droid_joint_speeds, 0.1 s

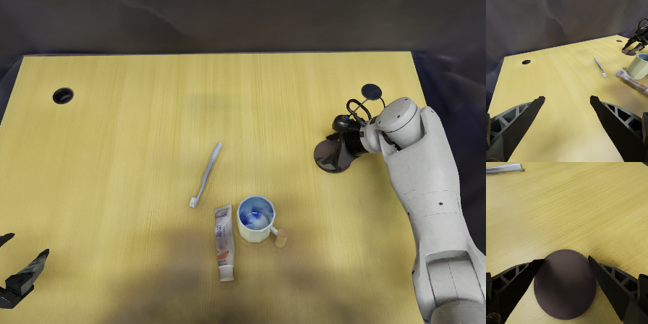R joints -57 -63 72 -61 -24 26 71, 534 -215 12, 26 43 -86, 85 -52 0, 82. L joints 124 -79 -153 -121 1 28 -81, 258 406 176, 76 -30 -58, -39 -92 -3, 82. Camera 107 7 818, 44 -1 -90, -2 -100 0

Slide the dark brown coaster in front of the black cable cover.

[0.03, 0.05, -0.03, 0.06, 0.06, -0.04, 0.00, 0.00, 0.00, 0.00, 0.00, 0.00, 0.00, 0.00, 0.00, 0.00]
